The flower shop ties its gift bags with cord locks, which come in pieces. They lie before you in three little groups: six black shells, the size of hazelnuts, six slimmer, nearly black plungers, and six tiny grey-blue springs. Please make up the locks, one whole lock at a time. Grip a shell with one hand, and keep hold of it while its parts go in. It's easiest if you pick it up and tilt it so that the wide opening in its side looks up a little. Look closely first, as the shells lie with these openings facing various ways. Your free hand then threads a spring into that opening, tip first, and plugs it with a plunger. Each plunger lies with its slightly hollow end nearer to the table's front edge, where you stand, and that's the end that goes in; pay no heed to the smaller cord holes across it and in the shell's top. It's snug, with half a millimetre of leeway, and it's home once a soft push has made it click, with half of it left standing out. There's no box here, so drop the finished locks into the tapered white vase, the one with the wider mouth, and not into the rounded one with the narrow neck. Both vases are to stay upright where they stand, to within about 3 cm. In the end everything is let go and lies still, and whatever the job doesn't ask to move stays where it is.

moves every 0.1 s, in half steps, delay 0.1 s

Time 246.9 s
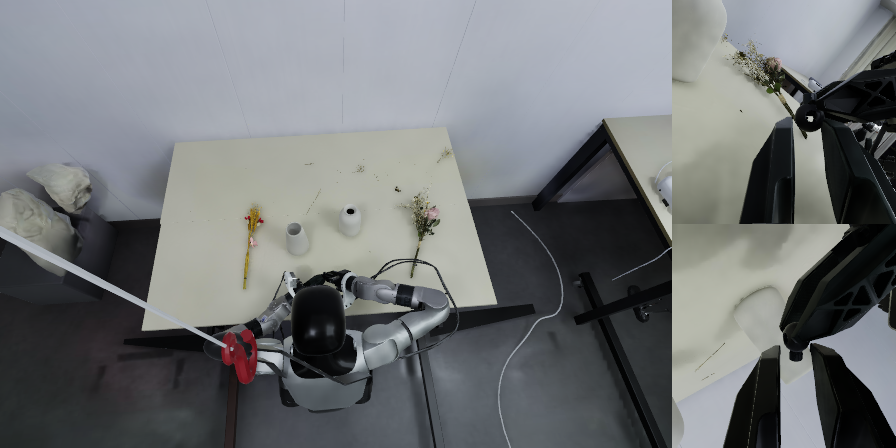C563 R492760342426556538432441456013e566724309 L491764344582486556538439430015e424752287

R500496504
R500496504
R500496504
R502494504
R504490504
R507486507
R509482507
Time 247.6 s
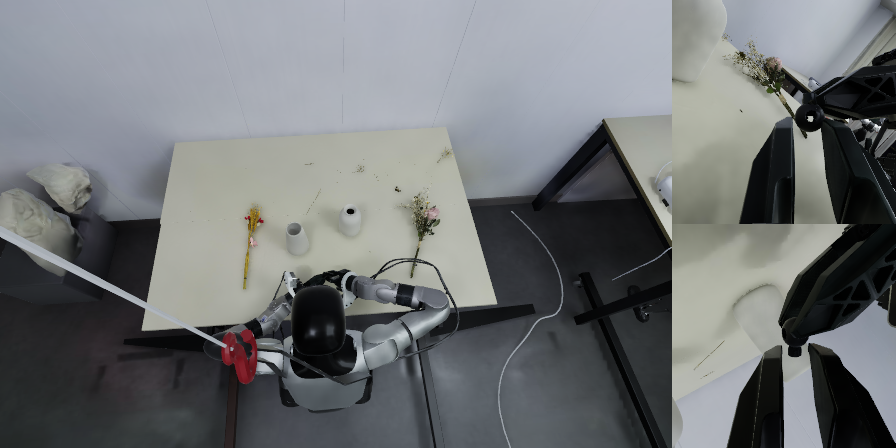C563 R493759343427556539432442456012e566723308 L491764344582486556538439430015e424752287

R518478506494504501528
R526476506490508503528
R526482504469524505517 L491488513
R522490500451538506500 L482476527
R522496496437550509500 L465454553500502502490
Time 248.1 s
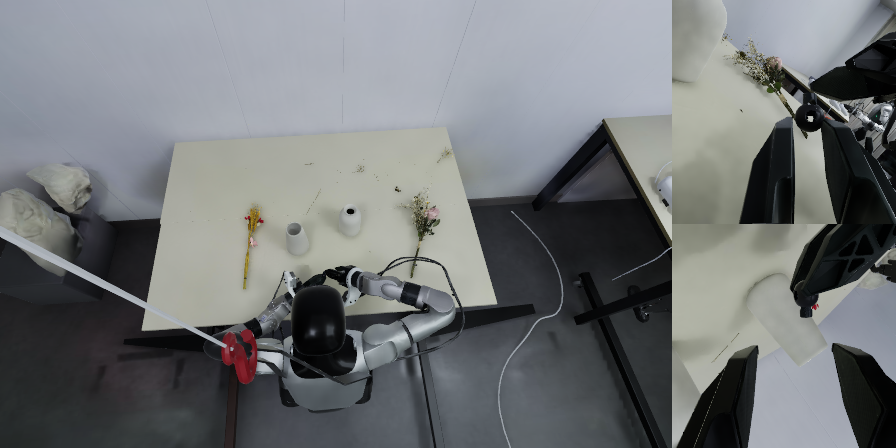C563 R497756344430559540429437468039e568719306 L491764345582487556538439430015e424750288

R528500496431556508500 L452438572500502504490
R533502495427558508500 L442436585498504518490
R535500495427558508500 L438442591497504530490
R539502495427558508500 L438454591498506544490
R542502498429560508500 L438464587496508550490
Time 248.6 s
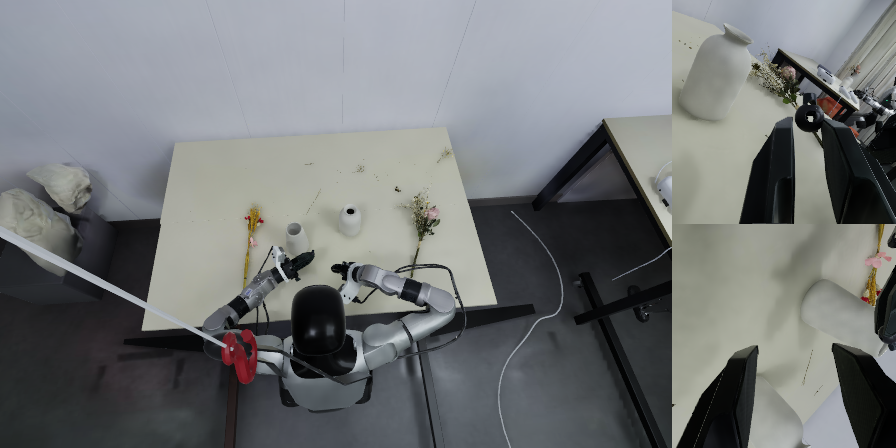C563 R503755343442576530433435536039e567716307 L480751362586501550543448427015e420736297

R547502496429558508500 L439476579495510558490
R551502494429558508500 L439490573494508566490e527446557
R557502495431558506500 L443512561492508574490e537448559
R561500495433556506500 L445518557491508576490
R571502494437554507500 L447506554498508574490
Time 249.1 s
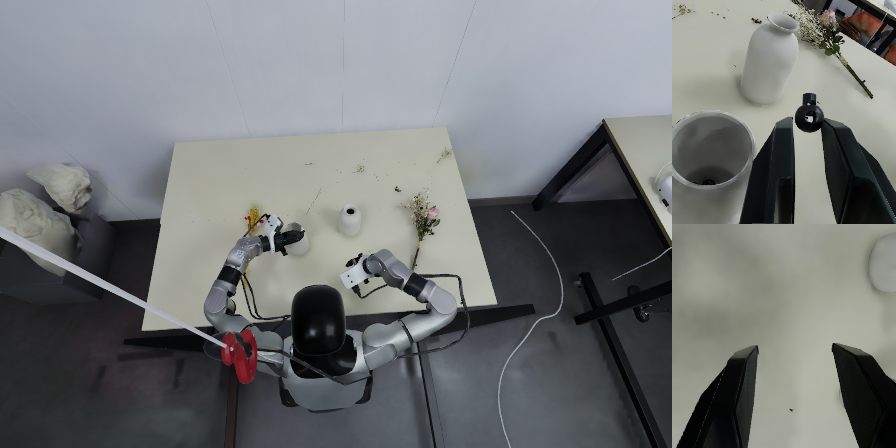C563 R515756342449586511461466586039e568715306 L471744377582541540553472420015e426723310

R577502495441550507500e510504483 L448530542493508576490
R577504493451542506500e510504481 L453536528494506568490
R573500496463534507500 L458530522497504560490
R562496499481520506500 L469528513498500542490
R554498499492510505500 L477526510500498528490
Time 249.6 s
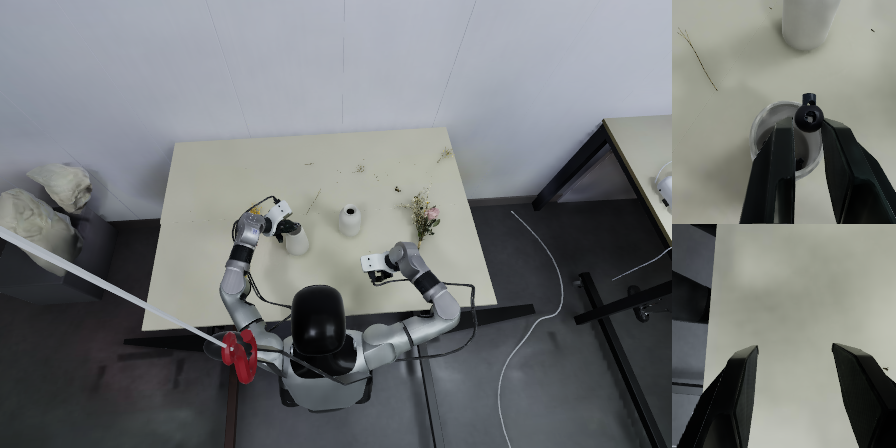C563 R529758341448586497488497599039e569715303 L466749382561573532553493415015e436715318

R530498501 L481516508501496514490
R514496501 L489504507501498506490
R502496502 L491498507
L491498507
L492498505
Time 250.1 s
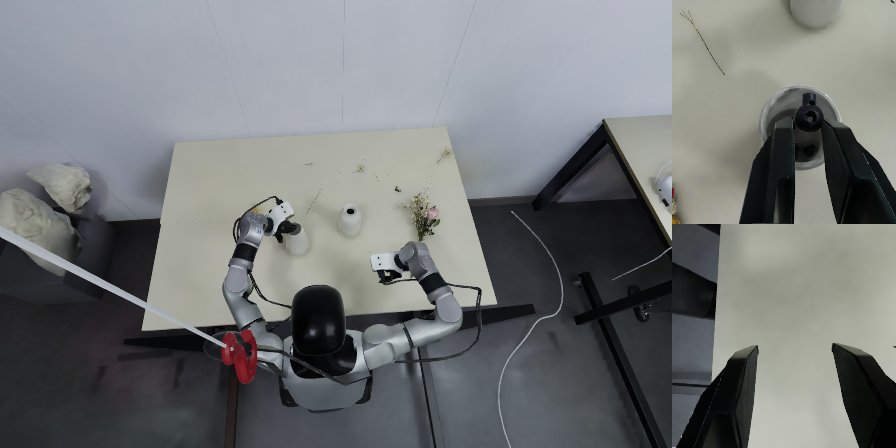C563 R534758341447585496490498599039e570714301 L465752382555578531553497415015e437714319

L492498505
L494496503
L496494504
L498494504
L498496502
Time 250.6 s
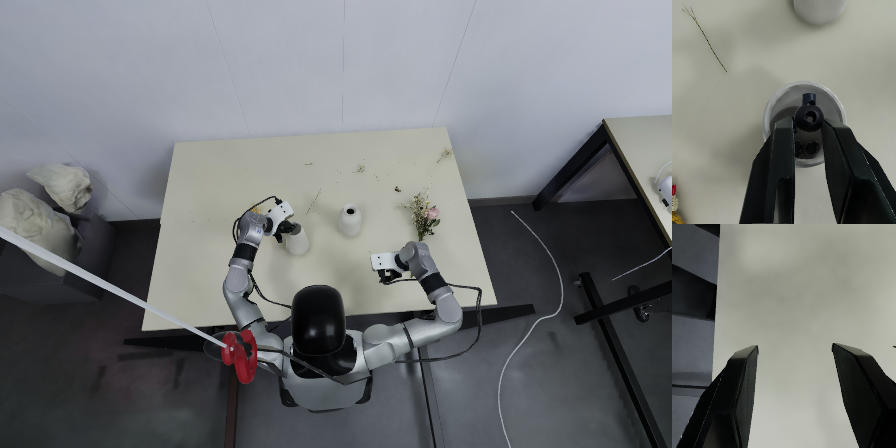C563 R535758341447585496490499600039e570714301 L464752383554578532554498416015e437714319

hold
hold
hold
L502498500500500500514
L500498500500500500512
L500500500500500500510
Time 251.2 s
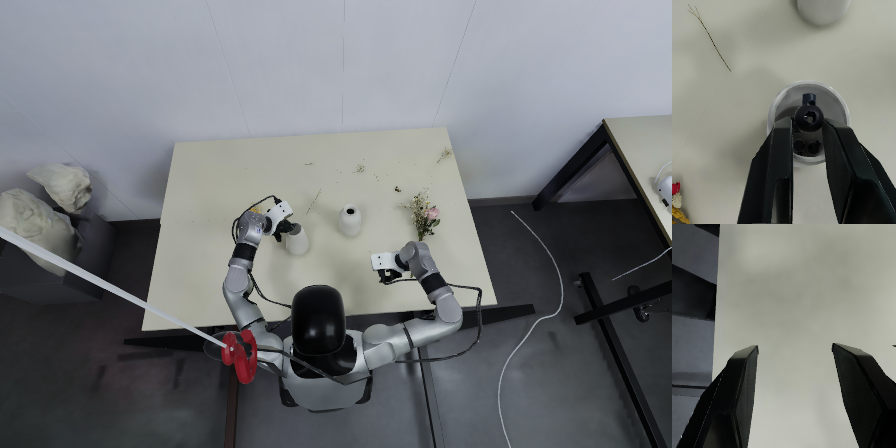C563 R535758341447585496491499600039e570714301 L463752383553578533554498416020e437714319

hold
hold
hold
L501488492500504502515
L501474486500510504515
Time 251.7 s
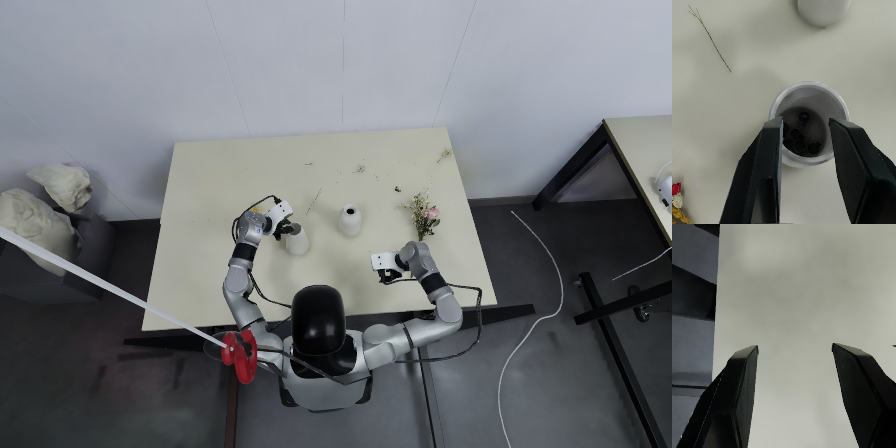C563 R535758341447585496491499600039e570714301 L463751383553578533554498416031e436713318

L502470458497526508508
L502474434495540514500
L502486406495550516500
L505494392494554518500
L500508382495554516500
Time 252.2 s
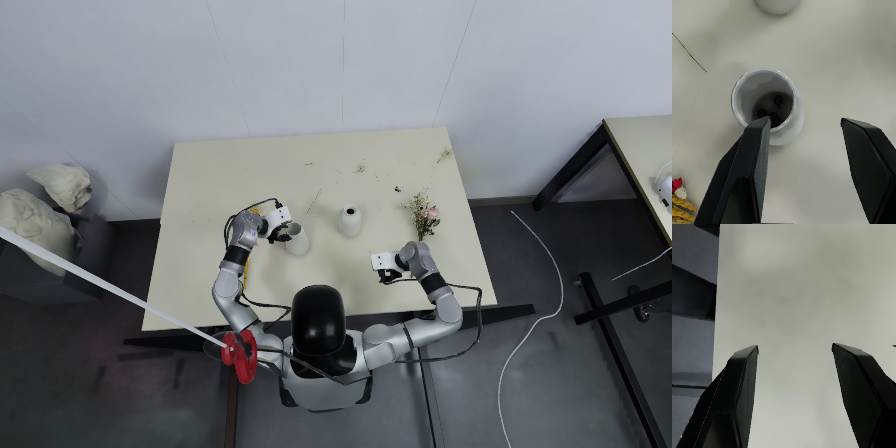C563 R535758341447585496491499600039e570714301 L463745371554582520535500406039e431709314

L496518381495554516500
L481538390495548512500
L467554399495540512500
L459560420497526506500
L459556436500518504500
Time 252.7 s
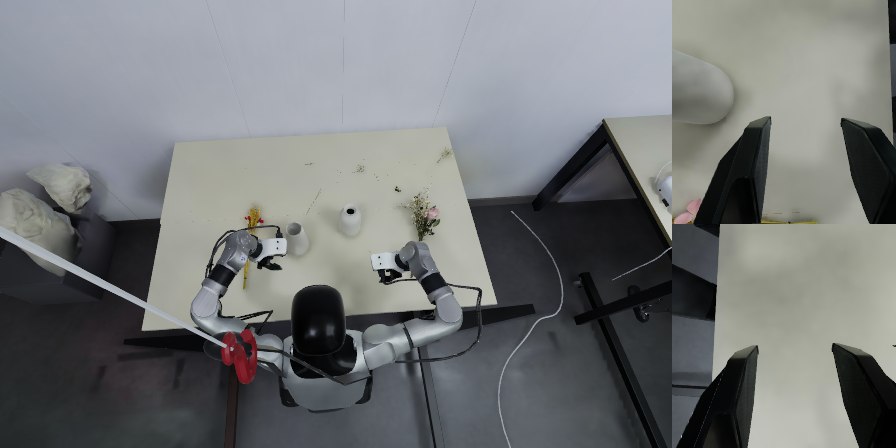C563 R535758341447585496491499600039e570714301 L457753346548588499502498400039e420709301

L468546457500510500500
L477536470
L489522485
L497510492
L500504498
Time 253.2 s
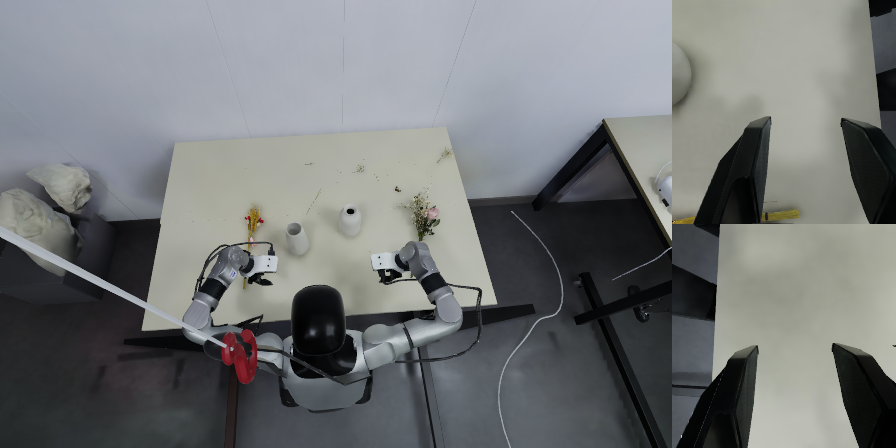C563 R535758341447585496491499600039e570714301 L452759340547588497498498400039e417711294

L500504498
L500504498
L500504498
hold
hold
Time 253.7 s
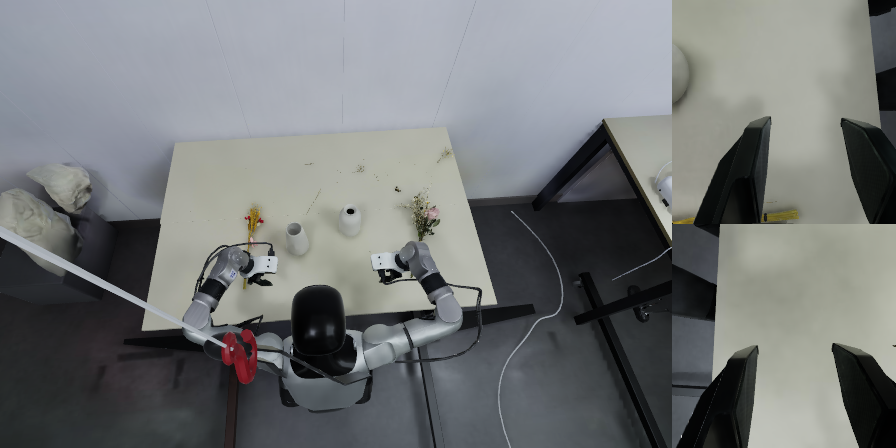C563 R535758341447585496491499600039e570714301 L451760340547588497498497400039e417711294

hold
hold
hold
hold
hold
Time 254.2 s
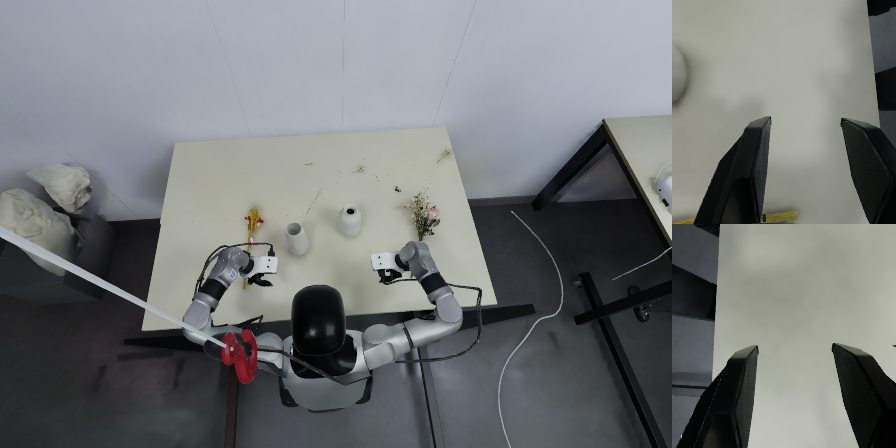C563 R535758341447585496491499600039e570714301 L451760340547588496498497400039e416711294

hold
hold
hold
hold
hold
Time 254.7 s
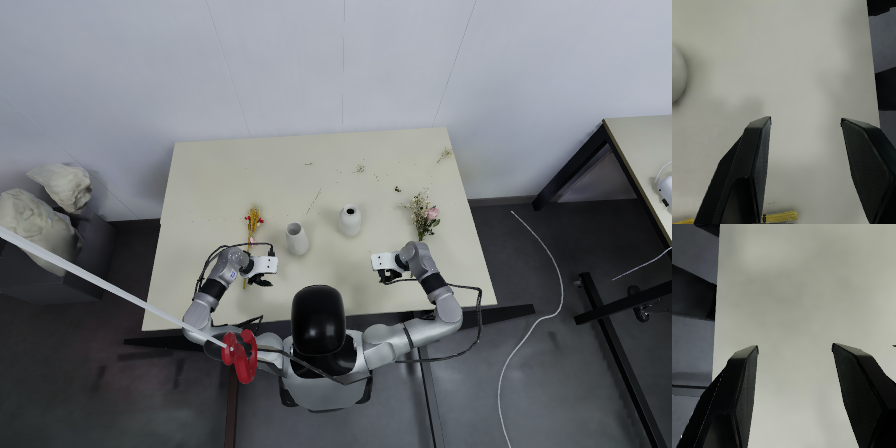C563 R535758341447585496491499600039e570714301 L452760340547588496497497400039e416711294

hold
hold
hold
hold
hold
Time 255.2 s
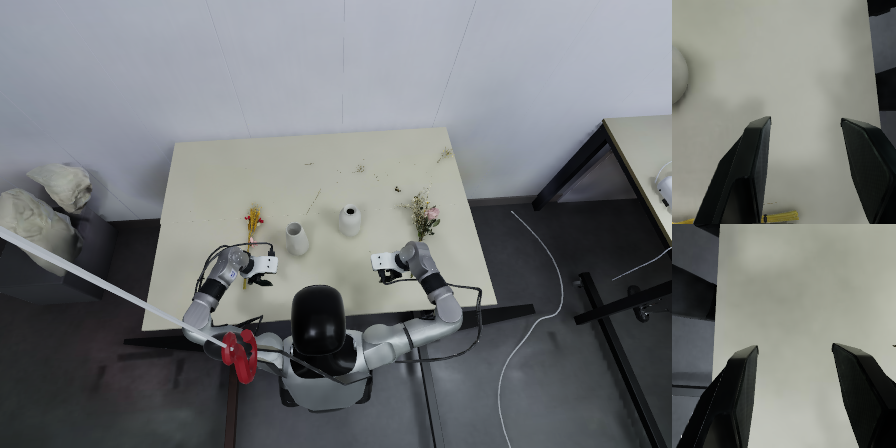C563 R535758341447585496491499600039e570714301 L452760340547588497497498400039e416711294

done
